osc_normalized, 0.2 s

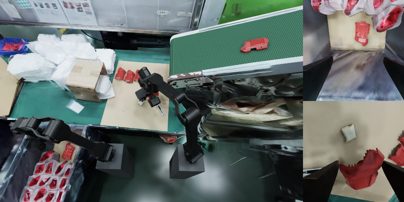R 359 26 92, 27 20 -94, 81 48 34, 67. L 81 584 9, 0 -5 -100, 8 100 -5, 86. Camera -168 -30 934, 49 3 -87, 3 -100 -2

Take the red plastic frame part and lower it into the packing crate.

[-0.058, 0.045, 0.024, 0.174, 0.196, -0.521, -0.10, 0.050, -0.090, 0.282, 0.011, -0.020, -0.186, -1.00]
